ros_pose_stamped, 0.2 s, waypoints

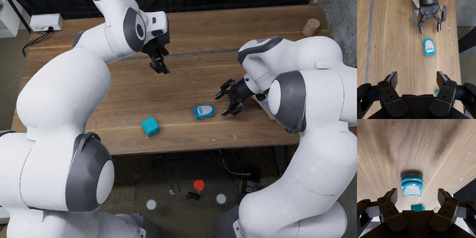R 457 -168 66, -14 67 -73, -98 -17 3, 68. L 524 39 299, -1 -39 -92, -100 1 0, 67. Camera -40 21 1085, 40 -1 -91, -7 -100 -2
right_pose: {position: {x: 0.4573, y: -0.1684, z: 0.0659}, orientation: {x: -0.707, y: 0.603, z: 0.293, w: 0.227}}
right_gripper: {position: 0.0683}
left_pose: {position: {x: 0.5238, y: 0.0394, z: 0.2990}, orientation: {x: 0.691, y: -0.694, z: 0.140, w: 0.143}}
left_gripper: {position: 0.0668}

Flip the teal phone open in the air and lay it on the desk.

right_pose: {position: {x: 0.4672, y: -0.1581, z: 0.0682}, orientation: {x: -0.701, y: 0.590, z: 0.308, w: 0.257}}
right_gripper: {position: 0.0686}
left_pose: {position: {x: 0.5239, y: 0.0394, z: 0.2991}, orientation: {x: 0.691, y: -0.694, z: 0.140, w: 0.143}}
left_gripper: {position: 0.0669}
